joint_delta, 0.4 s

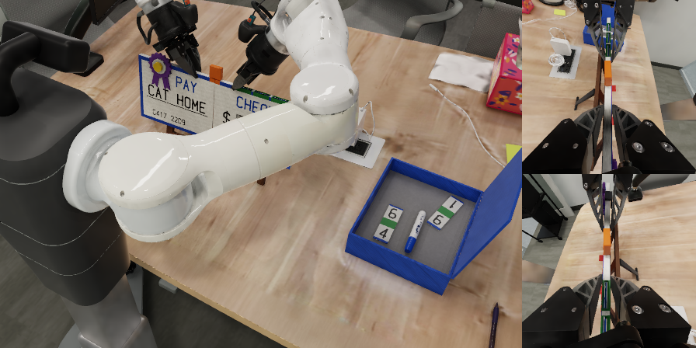R joints 6 -55 -9 -69 47 27 77, 469 -68 254, -19 56 -81, 98 3 -21, 12. L joints -27 -61 46 -73 -82 16 -64, 465 51 255, -16 -59 -79, -98 -3 21, 12. Camera -346 -552 1009, 59 31 -74, 47 -88 0

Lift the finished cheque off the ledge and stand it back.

R492450451585534459522488 L555461503578497488461488
